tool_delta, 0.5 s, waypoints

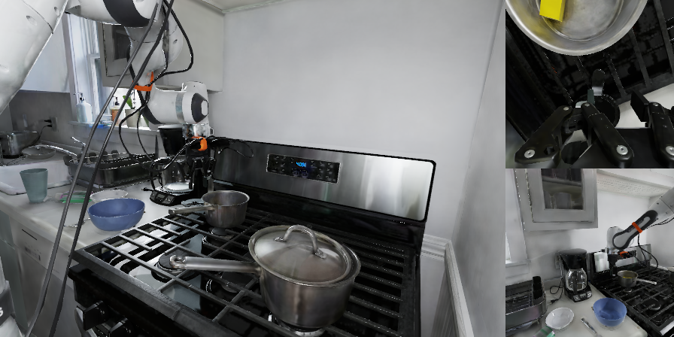R -185 271 905, 3 100 1, -84 3 -55, 50. Camera 400, 1 22 98, 100 -4 0

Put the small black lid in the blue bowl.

R483488524496500498501
